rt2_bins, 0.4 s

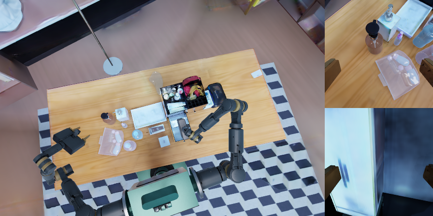R 342 -255 65, 25 -1 -97, -97 4 -25, 72. L 472 353 341, 36 -53 -77, -82 -57 0, 72. Camera 227 -75 1475, 21 -7 -98, -31 -95 0

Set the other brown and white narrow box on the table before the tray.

0 115 129 130 129 144 129 0 128 128 128 128 128 128 0
